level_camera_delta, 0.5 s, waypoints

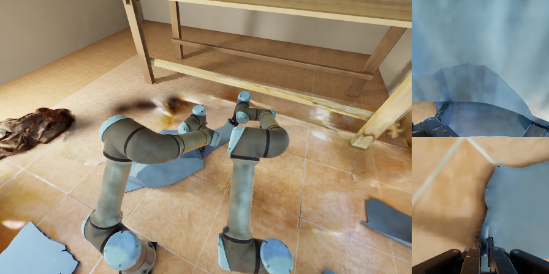R 221 955 973, -5 98 19, -96 0 -28, 9. L -36 950 768, 0 100 0, -27 0 96, 88. Camera 980, 0 74 67, 100 0 0

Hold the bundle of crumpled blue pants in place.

R585489526500502500491 L500500500
